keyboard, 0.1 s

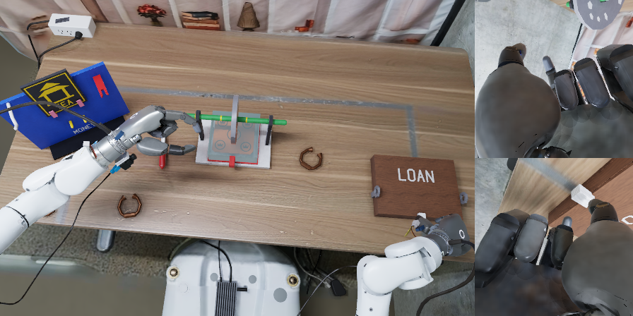R 508 958 223, 3 96 26, -100 0 8, 32, tips -62 -143 232, -59 -184 231, -28 -136 138, -7 -141 132, 7 -153 121. L -98 752 365, 88 44 -16, 27 -20 94, 31, tips -65 147 221, -65 187 220, -32 148 126, -15 158 120, 5 161 111. Camera 1036, 0 92 39, 100 0 0

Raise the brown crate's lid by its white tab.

R> f7 w2 z3 L> z3
